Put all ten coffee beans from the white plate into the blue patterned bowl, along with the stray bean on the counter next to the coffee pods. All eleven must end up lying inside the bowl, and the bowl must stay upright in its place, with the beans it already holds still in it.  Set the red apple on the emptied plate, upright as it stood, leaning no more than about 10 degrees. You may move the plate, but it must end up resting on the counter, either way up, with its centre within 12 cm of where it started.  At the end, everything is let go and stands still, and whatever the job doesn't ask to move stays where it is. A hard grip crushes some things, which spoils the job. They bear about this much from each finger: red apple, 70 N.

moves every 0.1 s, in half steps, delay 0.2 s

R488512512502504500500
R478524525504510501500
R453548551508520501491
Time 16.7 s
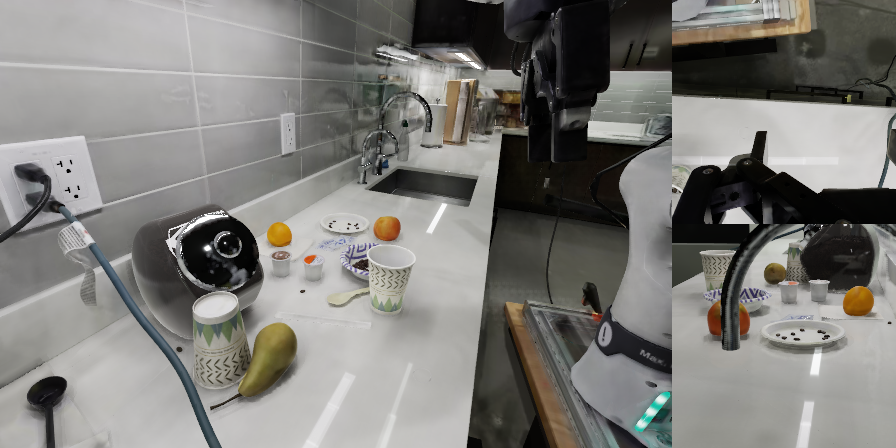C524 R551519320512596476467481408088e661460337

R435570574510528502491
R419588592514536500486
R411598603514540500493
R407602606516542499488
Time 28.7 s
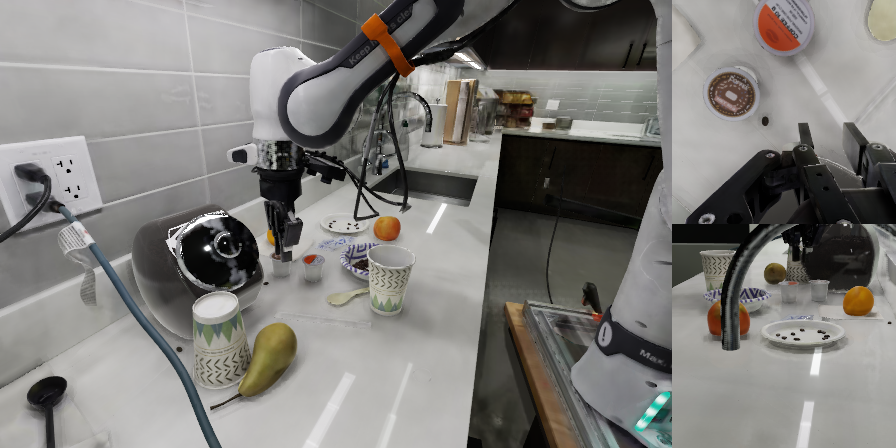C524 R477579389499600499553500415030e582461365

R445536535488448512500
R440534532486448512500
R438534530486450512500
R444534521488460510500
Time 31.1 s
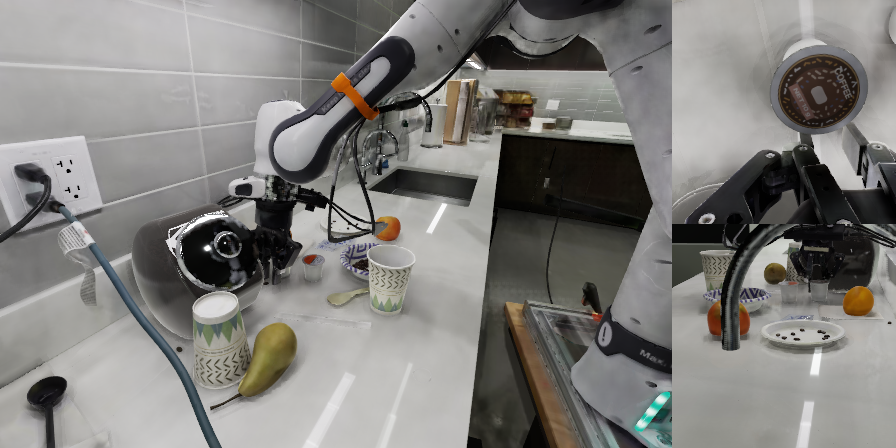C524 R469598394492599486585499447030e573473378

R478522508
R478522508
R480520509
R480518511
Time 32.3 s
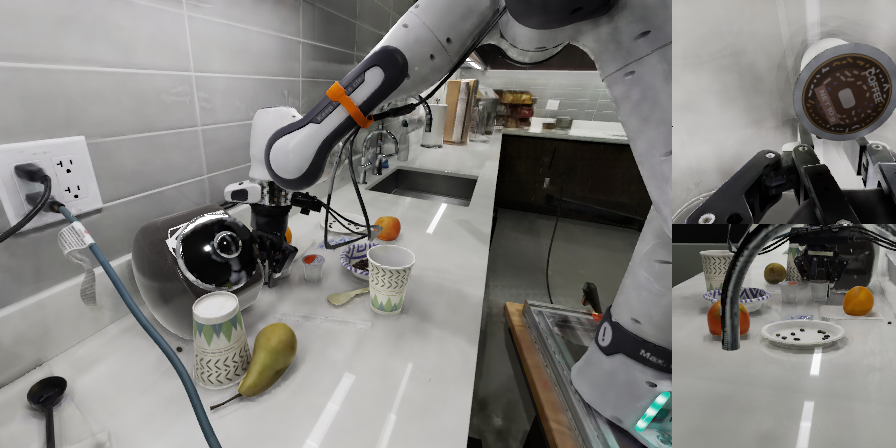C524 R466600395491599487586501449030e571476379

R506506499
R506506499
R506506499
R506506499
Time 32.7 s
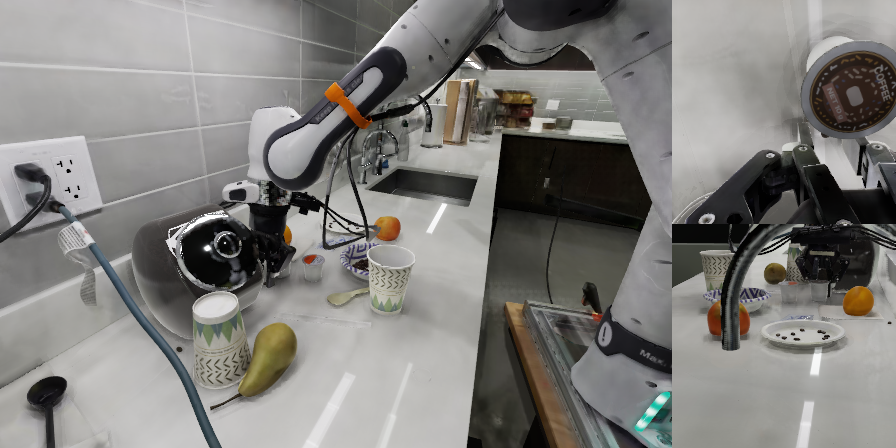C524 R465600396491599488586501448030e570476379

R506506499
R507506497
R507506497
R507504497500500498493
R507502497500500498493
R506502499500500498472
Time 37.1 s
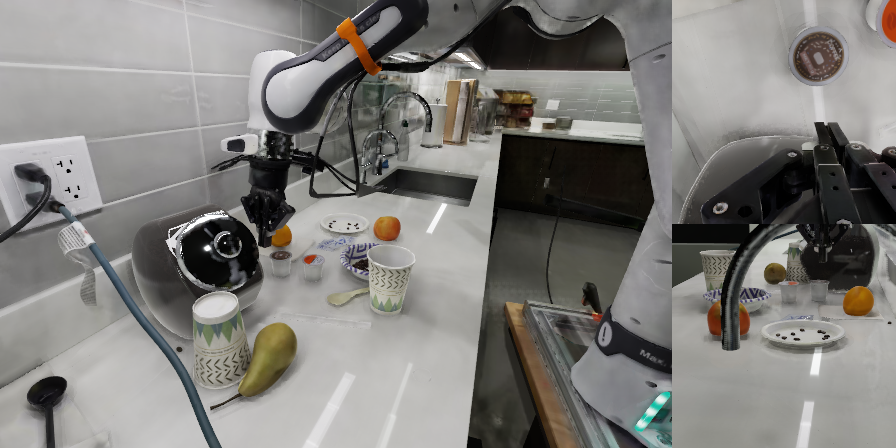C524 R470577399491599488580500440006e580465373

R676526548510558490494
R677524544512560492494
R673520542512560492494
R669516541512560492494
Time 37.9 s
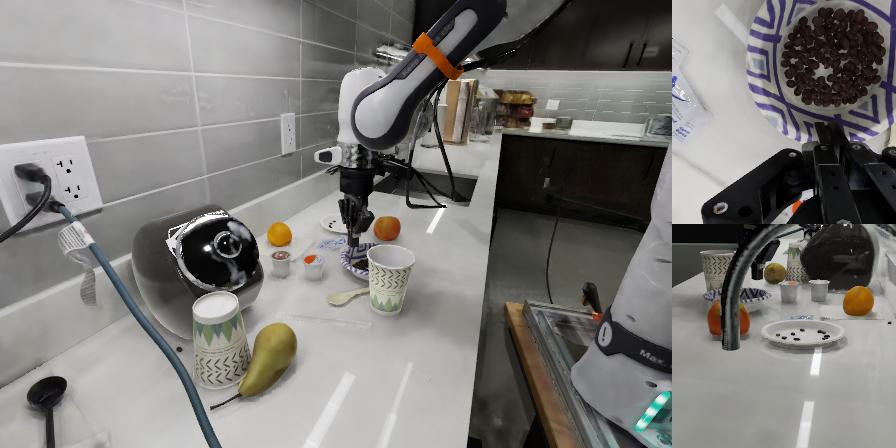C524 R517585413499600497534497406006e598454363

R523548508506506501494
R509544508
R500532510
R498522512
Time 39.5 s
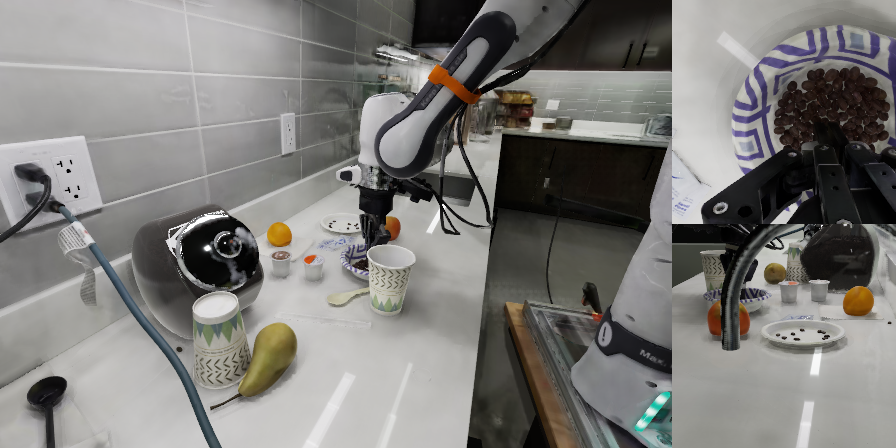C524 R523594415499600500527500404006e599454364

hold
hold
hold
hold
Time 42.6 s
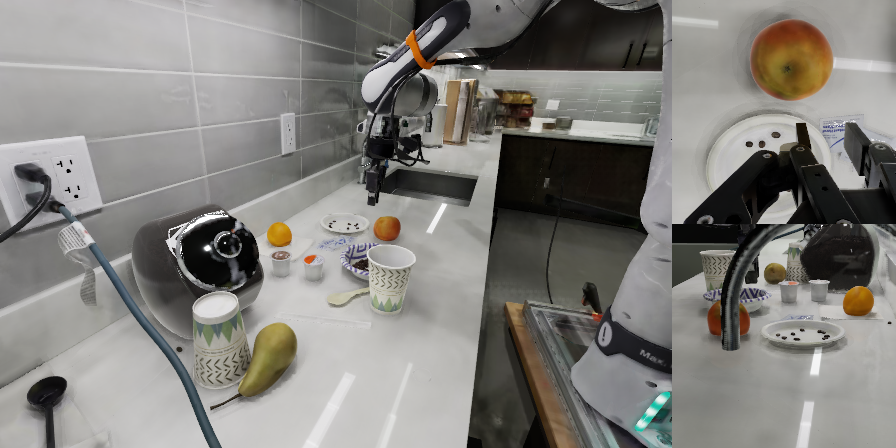C524 R528577466492599489459487410033e595463383

R475530625482550509500
R476526595486538508500
R477522573489528506500
R478518545493518507500
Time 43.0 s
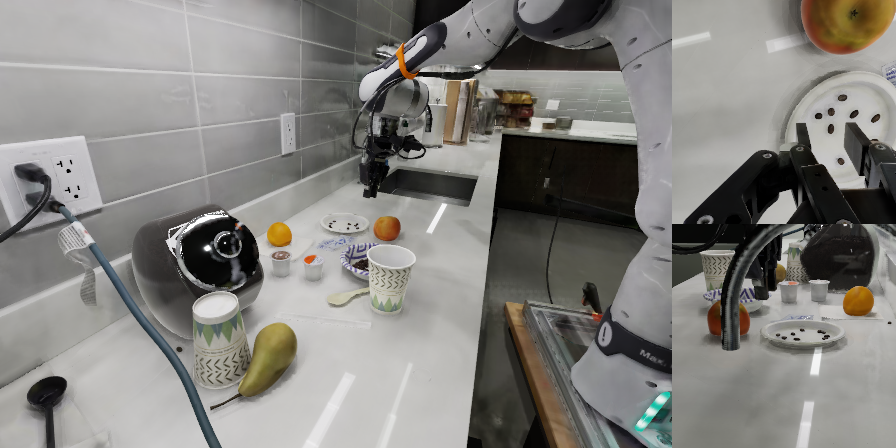C524 R527579486486598485436480426033e591474396

R479516527495510507500
R484514513495506505500
R488512508495504505500
R491512505495504505500
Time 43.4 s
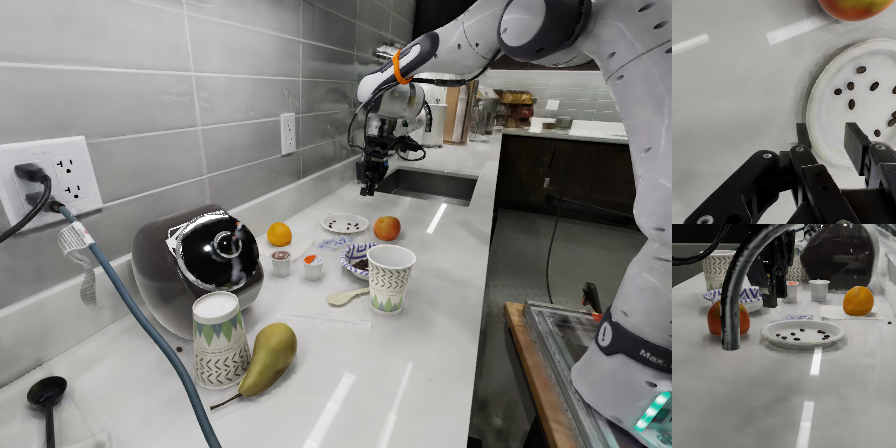C524 R526580490485598485433479429033e590479399

R491514505495502505500
R493514505497502506500
R497510506
R499504504
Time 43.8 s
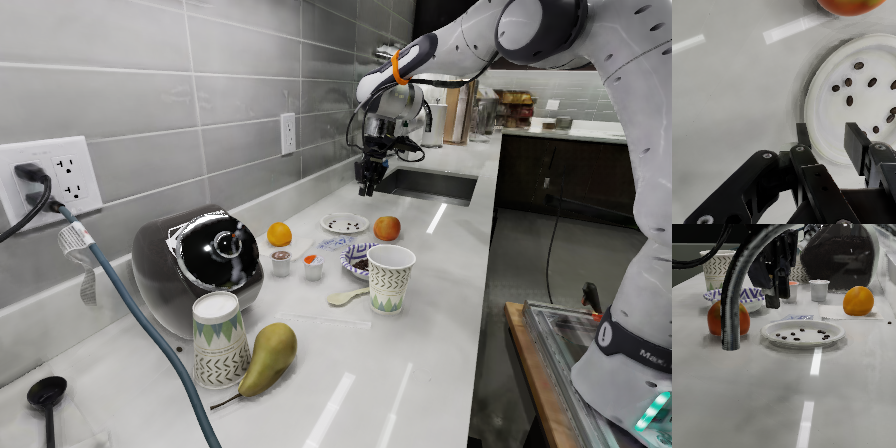C524 R525581490484597483432477431033e590480400

hold
hold
R496498497
R498498498
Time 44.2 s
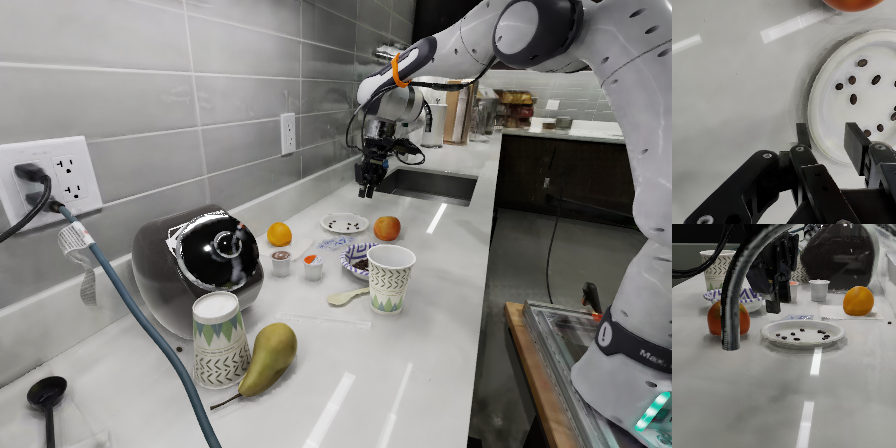C524 R525582491483597483431476431033e590481401

hold
hold
hold
hold
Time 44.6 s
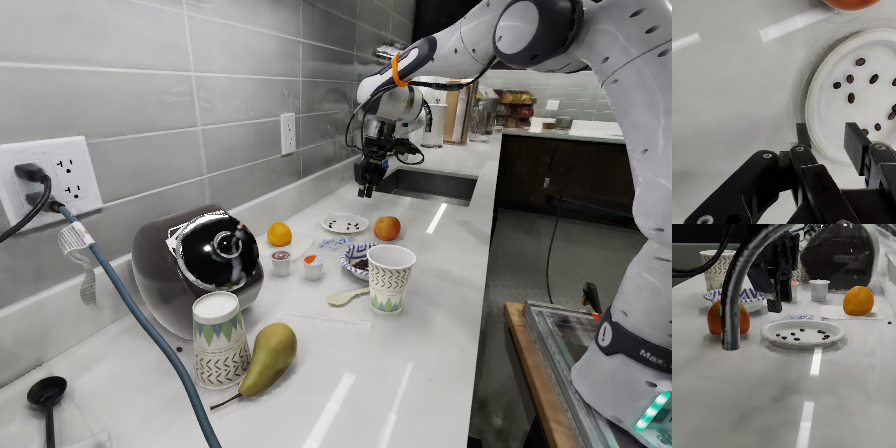C524 R524582491483597483432476431033e590481401

hold
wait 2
R495518495
R491538492
R488558490
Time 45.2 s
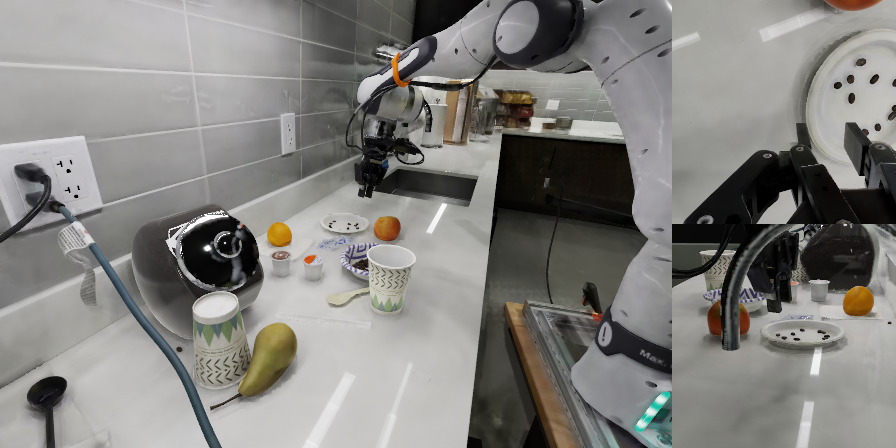C524 R524582491482597483432476430033e590481401

R486572487
R486574489
R488570490
R489556492
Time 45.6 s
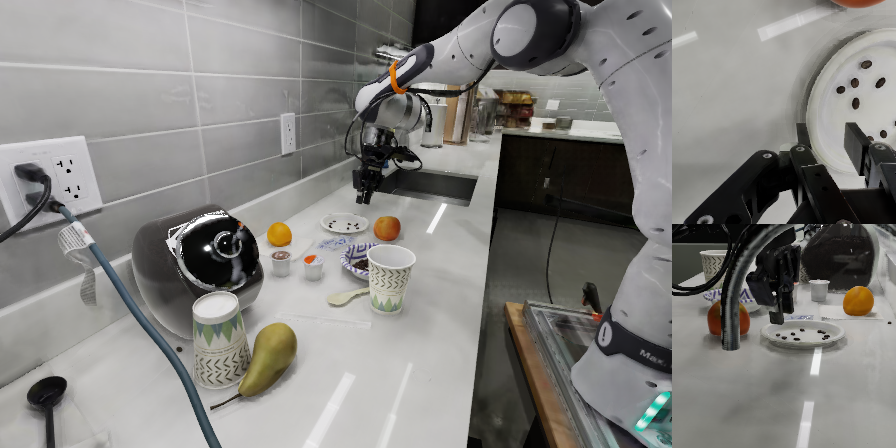C524 R523589489482597483432475431033e589482402

R491544492
R491534494
R493528495
R494522497
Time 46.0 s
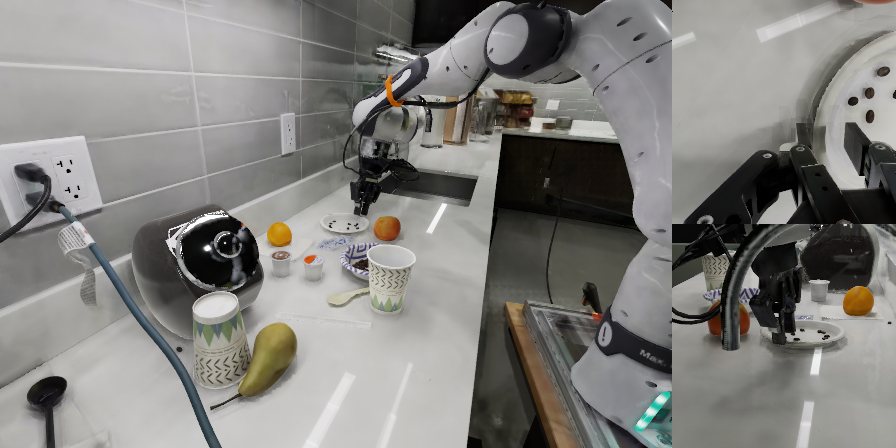C524 R521597488482597483432475431033e587485403

R496516497
R496512497
R496510497
R496510497
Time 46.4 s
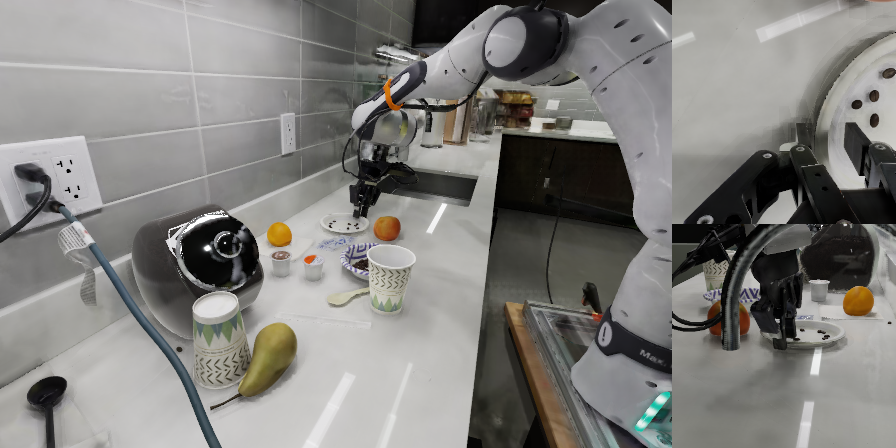C524 R521598488482597483432475431033e587486404

R496510497
R498508498
R500506500
R502504502
R504502503
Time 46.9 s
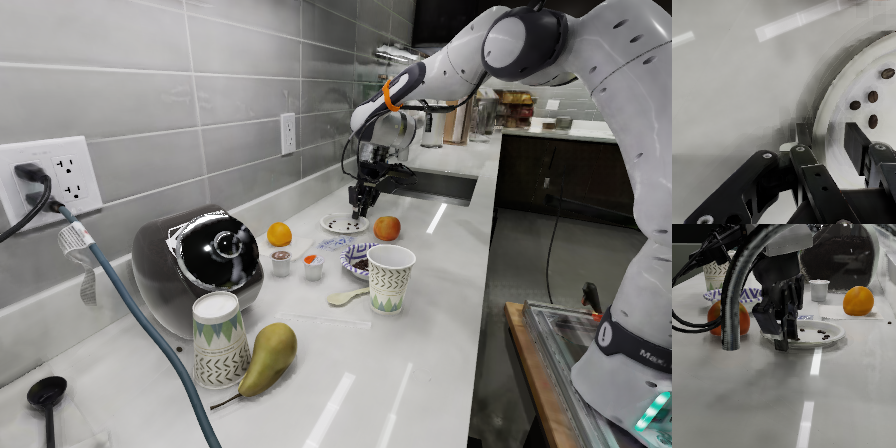C524 R520599487482597483433475430033e587486404

R504500503
R504500503
R504500503
hold
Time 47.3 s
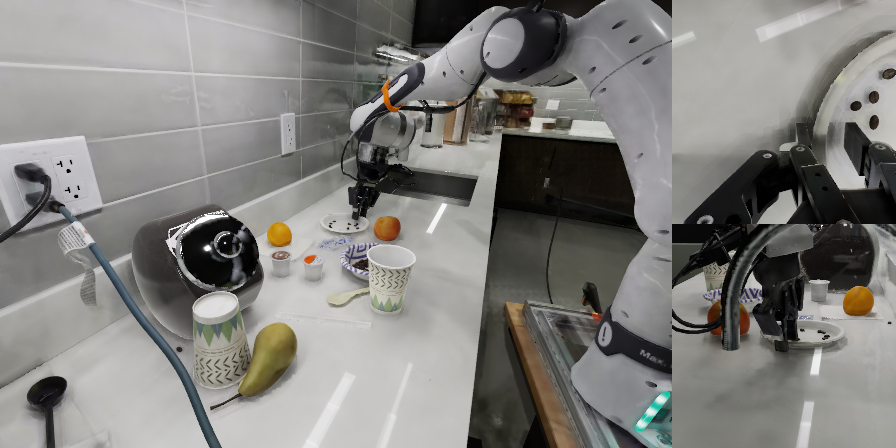C524 R521599488482597483432476431033e586486403

hold
hold
hold
R500500500498500500467
R500500500498500500467
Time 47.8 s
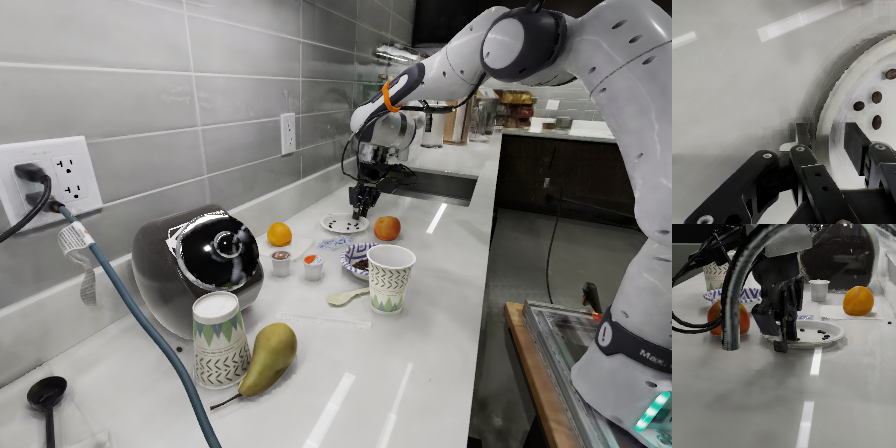C524 R521599488482597483432476431033e586486403

R500500500498500500470
R498498500500500500481
R498498500500500500486
R498498500500500500486
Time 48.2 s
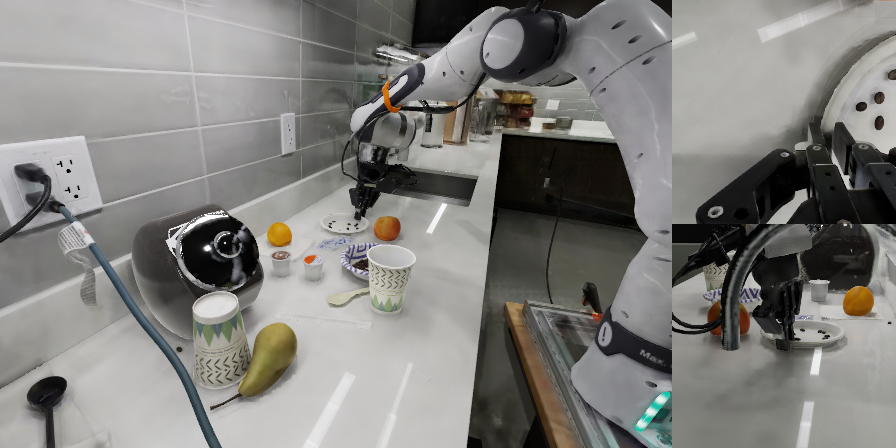C524 R521599488482597483432476431014e586486403

R498498500500500500486
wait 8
R500480498
R500460500
R500424498
R502394498
R508380487
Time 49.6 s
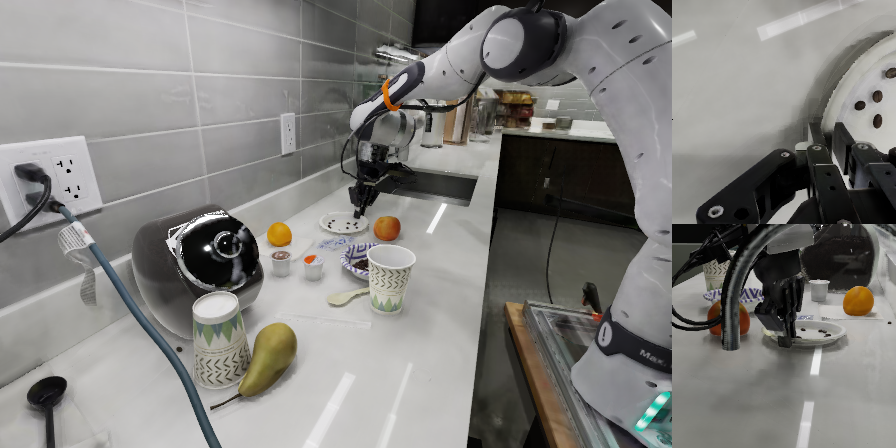C524 R520596488482597483433476430013e587485403

R518382479501502496490
R540412444501498494490
R560444413504494490490
R579476380504492489490
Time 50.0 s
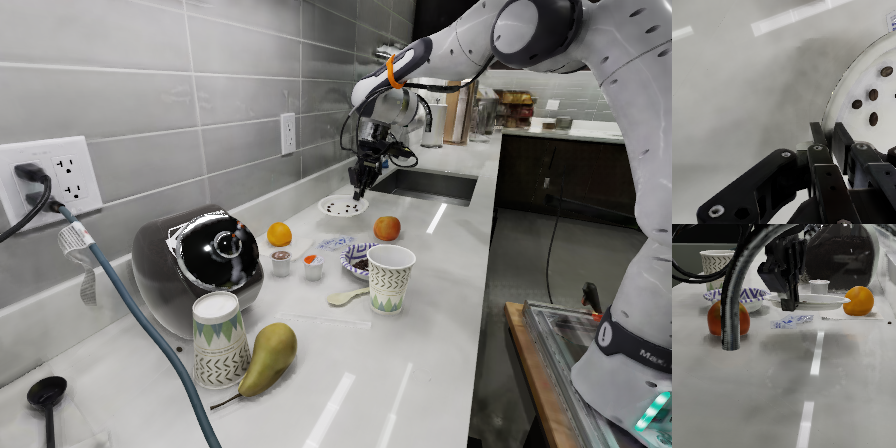C524 R519579487481597483434475429013e589478398

R593492360506488489490
R598496352510486491490
R605496348512484492490
R602500355511484494490
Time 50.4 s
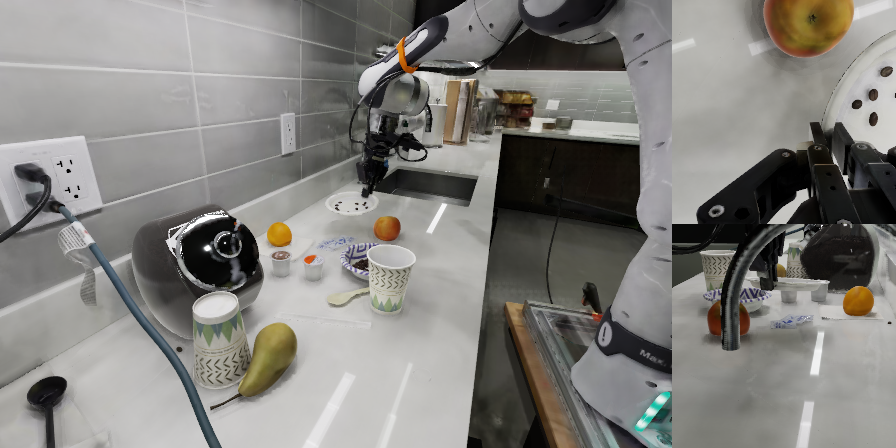C524 R527577472485597482437477426013e594467388

R597504362513484494490
R585514385513488496490
R571524405513490496490
R557524431511492496490
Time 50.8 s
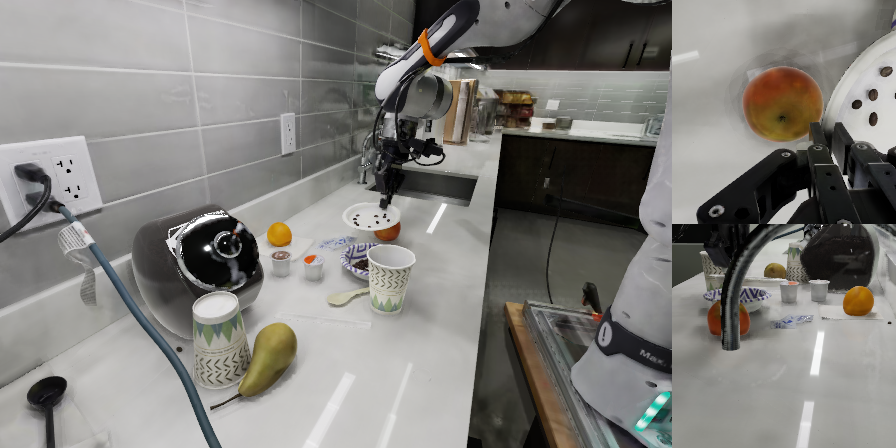C524 R539579451489598483442480421013e601457375

R543522451511492498490
R529512472509494497490
R521502485508494499490
R515496494508496499490
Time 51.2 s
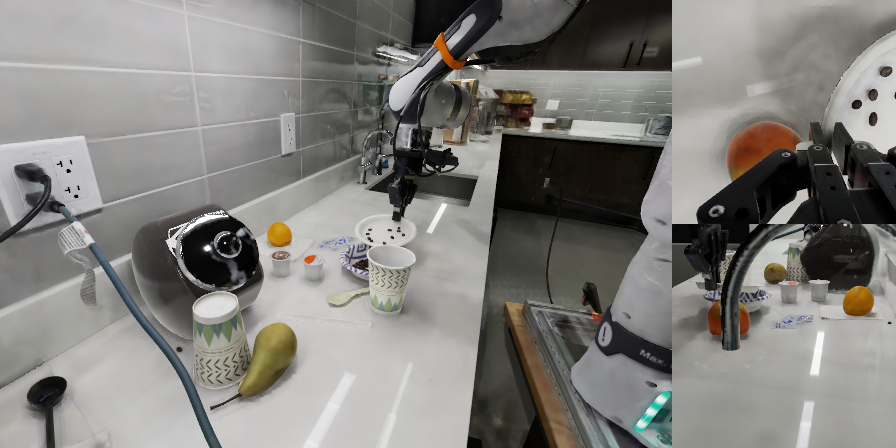C524 R544582444490598484443481420013e604454370

R513494498508496499490
R512494500508496499490
R512494500508496499490
R511494498506498499490
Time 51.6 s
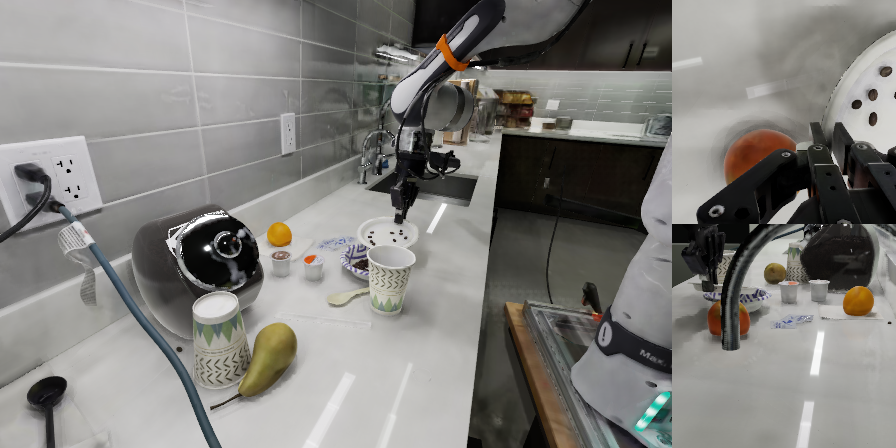C524 R544582444490598485444482419013e605454369

R509496497
R504498499
hold
hold
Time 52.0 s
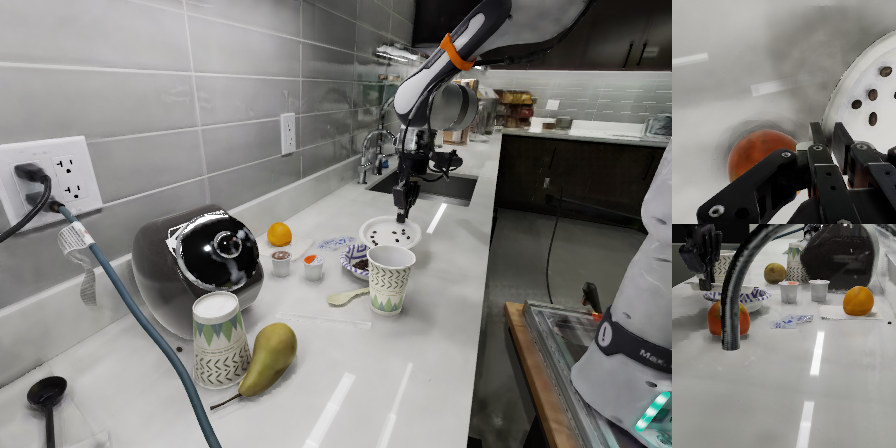C524 R546582443491599488445485418013e606453367

hold
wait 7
R496494499505500495490
R495484495512500492490
R493478493516502489490
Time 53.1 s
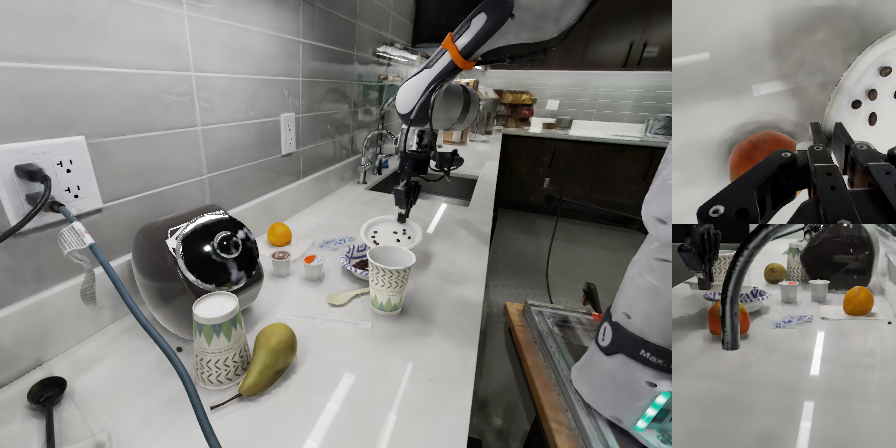C524 R546582443491599488445485418013e606453366

R492472488518502487490
R497468483520502487490
R499468482520502487490
R499470480522502488490
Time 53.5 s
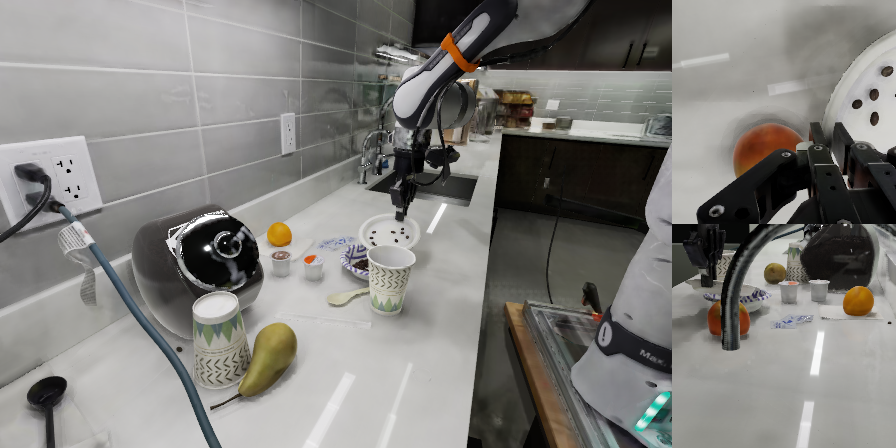C524 R544580444499600497445497417013e606452364

R500470478522502488490
R500472476522504488490
R498472475522504488490
R495468471529502483490
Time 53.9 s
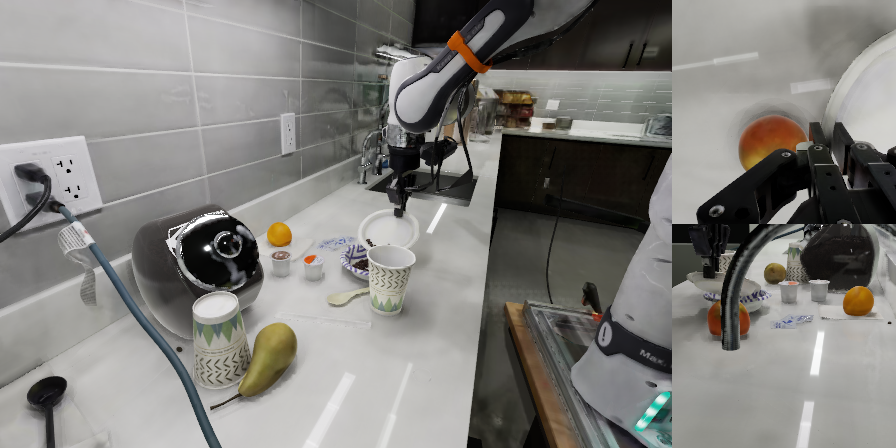C524 R543576442507599510445512417013e608451360

R492462466536502478490
R487456457544502471490
R488452449548504468490
R487448447550504466490
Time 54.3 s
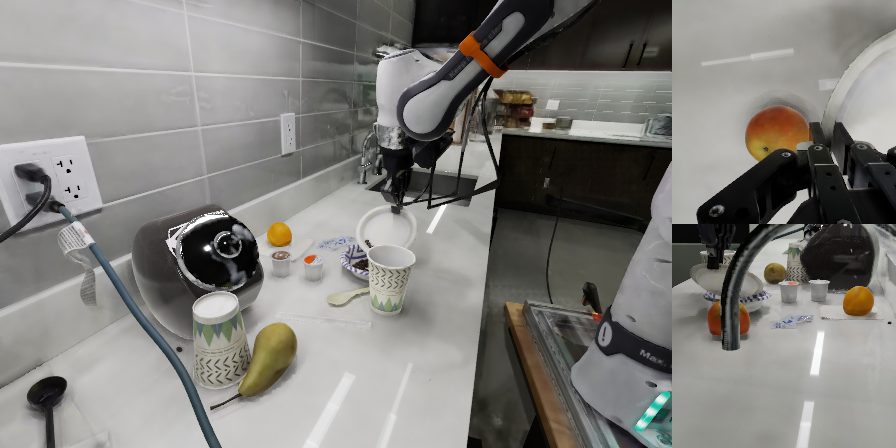C524 R540572439516595526448530420013e608450356

R485446447550506466490
R486450453548506468490
R484452461546506469490
R481460468541506473490
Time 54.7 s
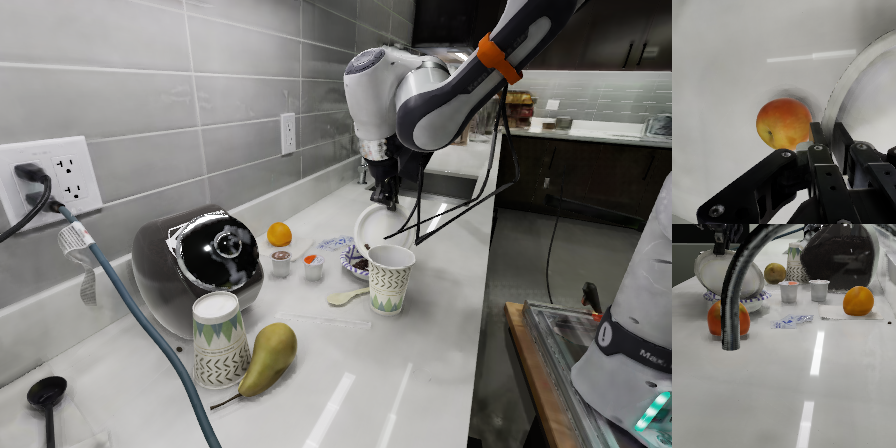C524 R536566430532582549456558431013e606450352

R476468472539506474490
R474476473535506475490
R472482473535506475490
R472484473532506477490
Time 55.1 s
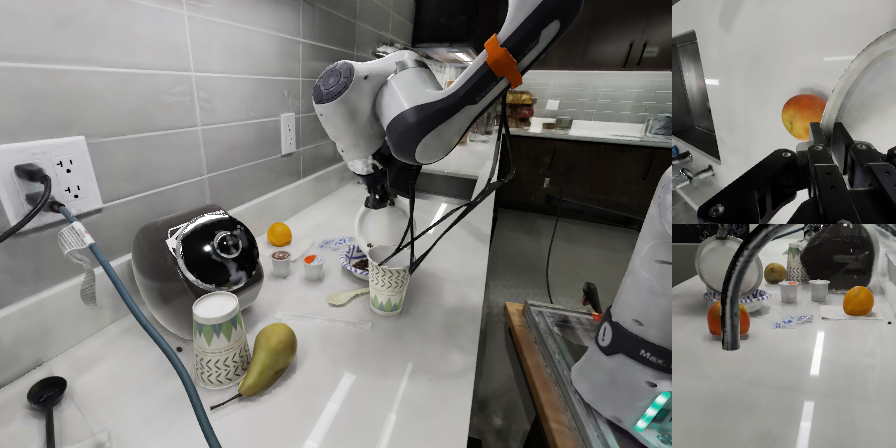C524 R533561424541565564464576446013e601451352

R472488473530506477490
R472490471530506477490
R472490471530506477490
R471492469530506477490
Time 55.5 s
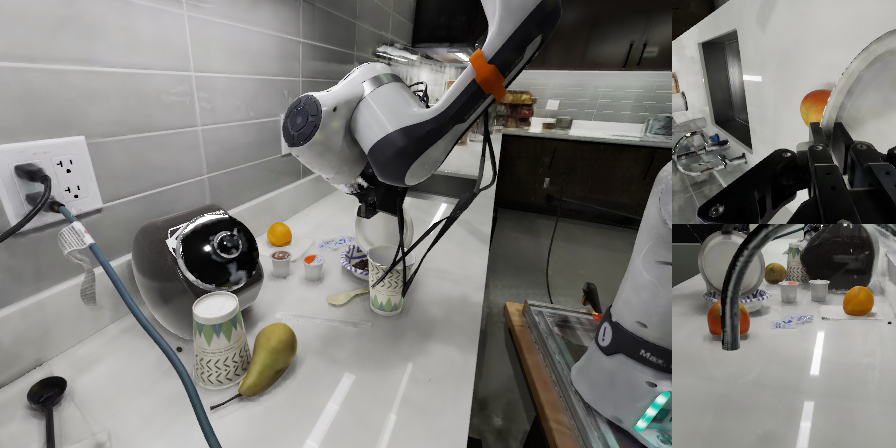C524 R529559418548547574474588461013e591455355

R471496467530506477490
R474498473526506480490
R479500478521506485490
R488498488514506490490
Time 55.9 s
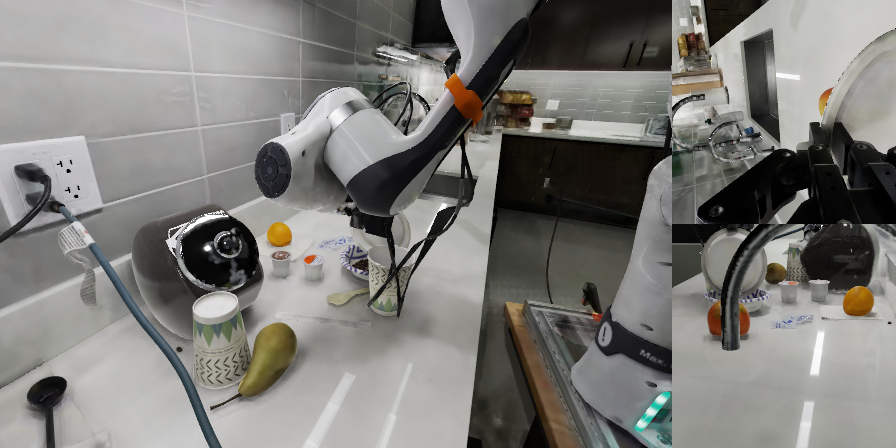C524 R525559414552531580483595474013e582459357

R495494495507506493490
R498490500505506495490
R502486500503506496490
R502488500503504496490
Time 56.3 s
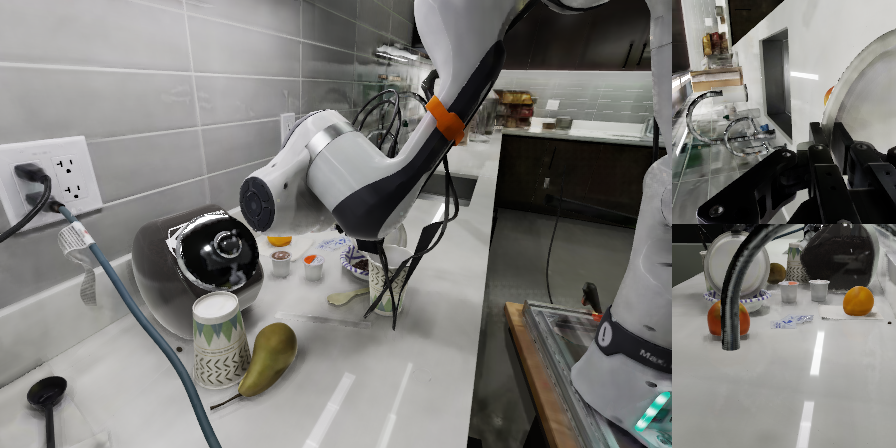C524 R524560413553527581486596477013e577462357

R504488499
R502492498
R502498498
R500500498
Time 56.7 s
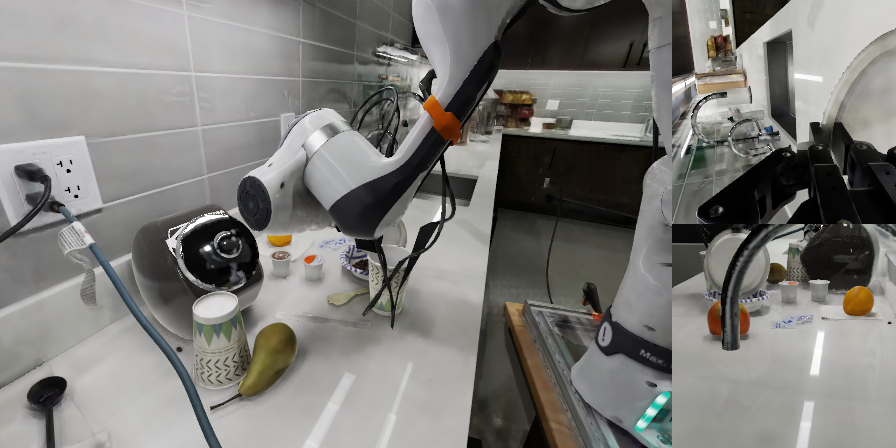C524 R524558413554525580486597479013e576463358

hold
hold
hold
hold
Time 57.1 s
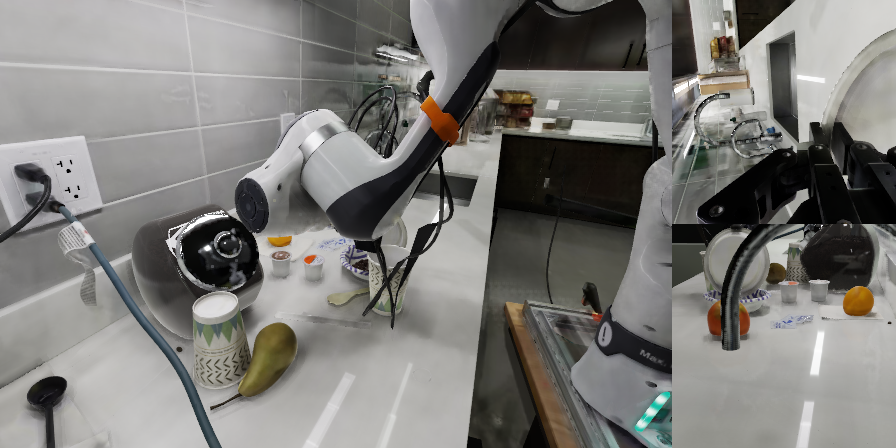C524 R524558412554524580487597480013e576463358

hold
hold
hold
hold
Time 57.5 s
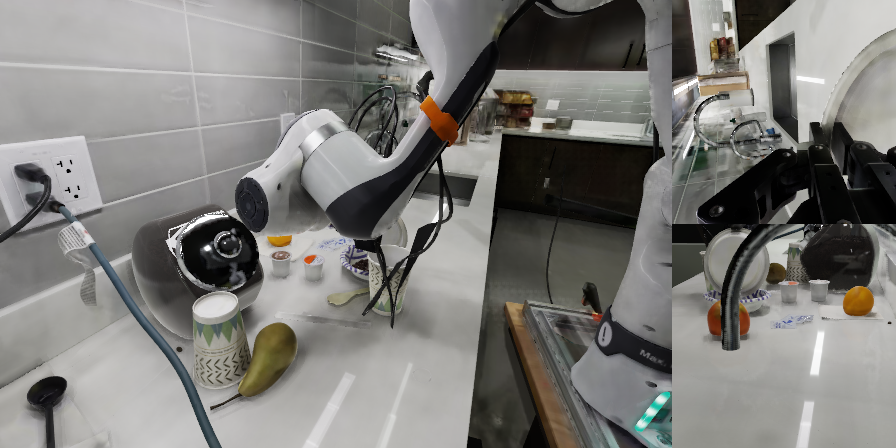C524 R524558413554525580486597479013e577462358

R506492511491500505490
R510482524484500511490
R520466550468500521490
R531450568456500531490
R540448586449500538490
R547450593446500544490
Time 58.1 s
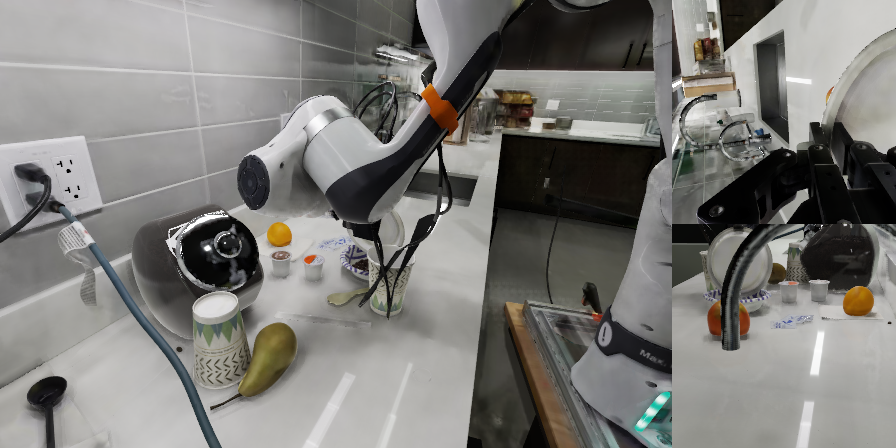C524 R524555421553541574478591465013e585458358

R541478602444502545490
R534504609446502545490
R521530613446504545490
R511548613446506545490
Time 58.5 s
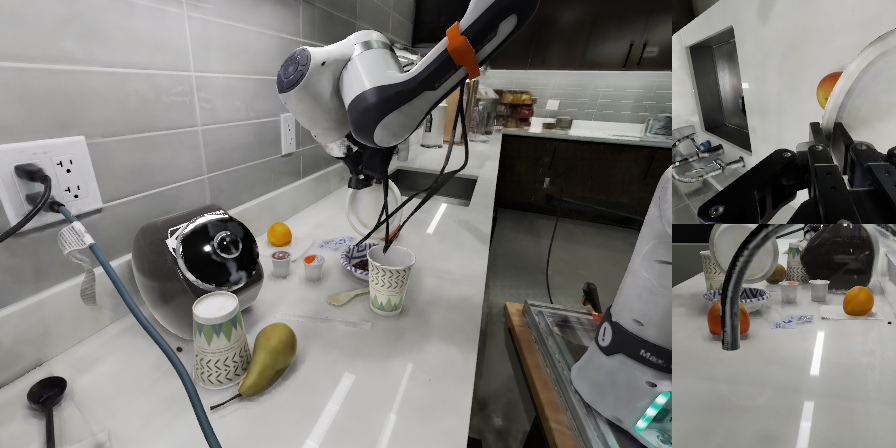C524 R529551439542571557459571443013e598453358

R497558611444506545490
R485562613446506545490
R472568617446508545490
R465576622448508546490
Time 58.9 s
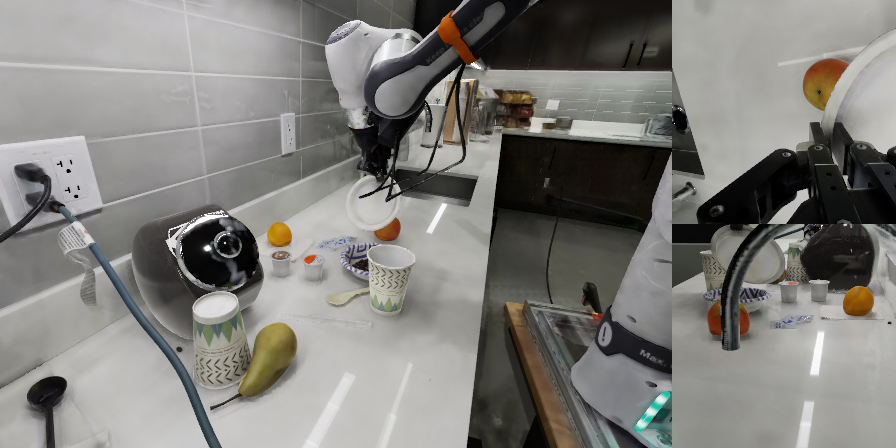C524 R532557454528590535445544429013e601454364

R456584626449510548490
R449590629451510548490
R444594628451510548490
R438594625451510546490
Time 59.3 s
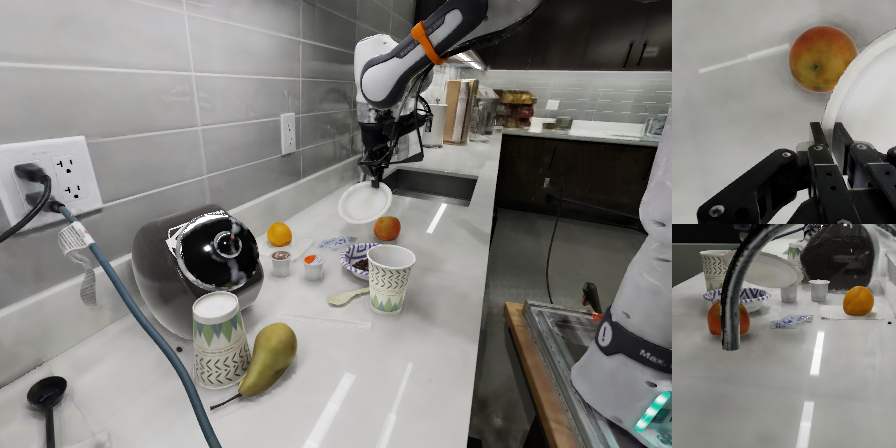C524 R529569472503600504434505425012e597463382

R442600600456508541490
R446604578461506538490
R457602548471504529490
R467594527476502524490
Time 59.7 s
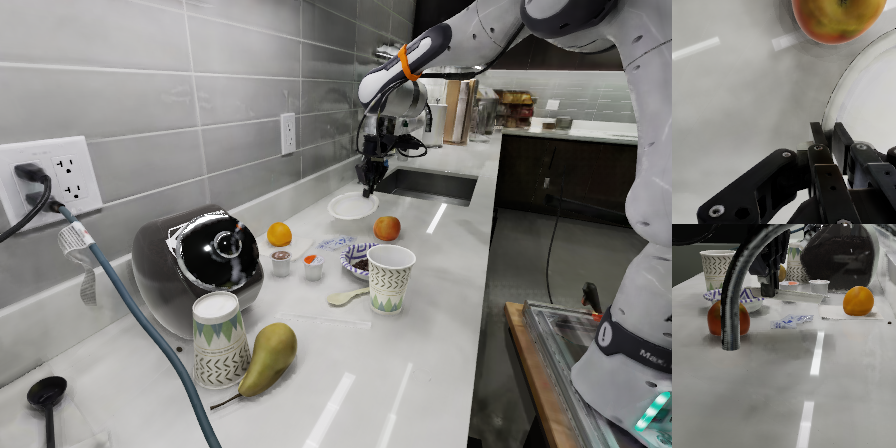C524 R525582485485598484433478429012e595476398

R474570512485502516490
R479546506490502510490
R483526503495502507490
R486516502
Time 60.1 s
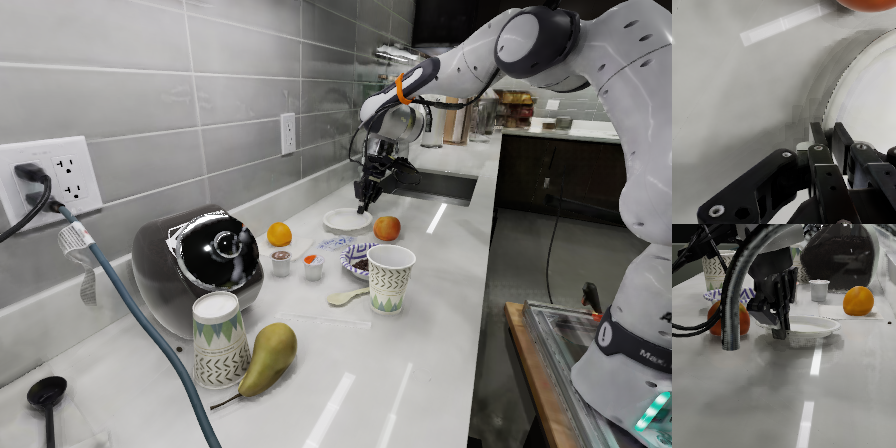C524 R522596488476594475435466433012e594487408

R490508500
R494508501
R494506501500502502519
R494506501500502502519
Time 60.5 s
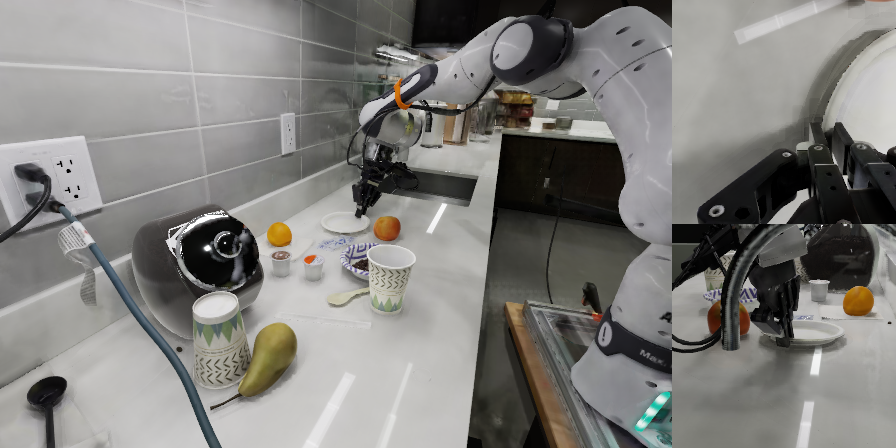C524 R521597488475593474435464433012e594489410

R496506501500502502518
R496506501500502502509
R496506501
R498504502
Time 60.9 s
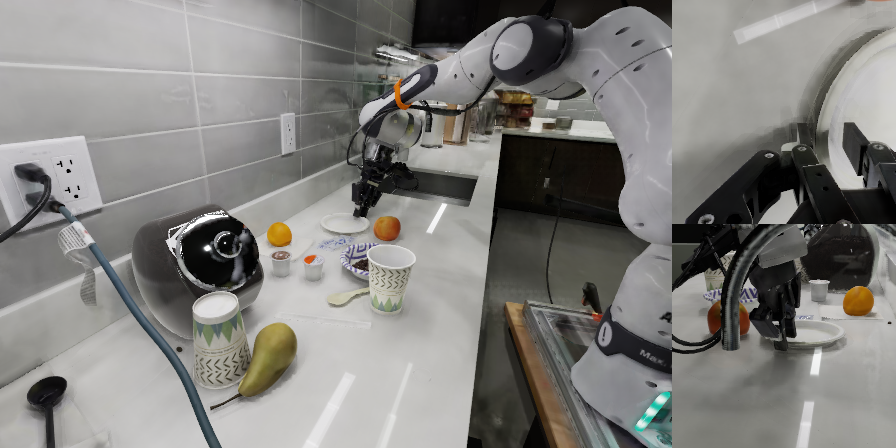C524 R521598488475593474435464433031e594490410

R499502504
R499500504
hold
hold
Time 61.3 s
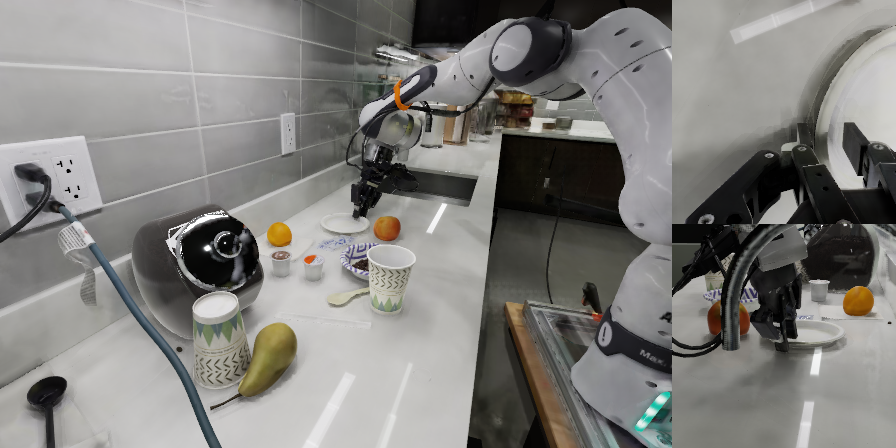C524 R520598488474593474435463434031e594490410

hold
hold
hold
hold
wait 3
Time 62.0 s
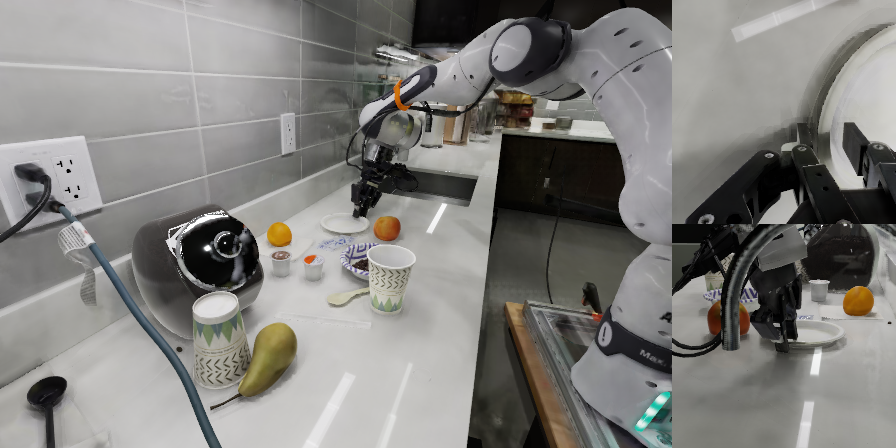C524 R520598489474593474435463433031e594490410

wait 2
R503478496
R503456496
R511412484500500500514
R520376469498500498514
R544376430506500489528
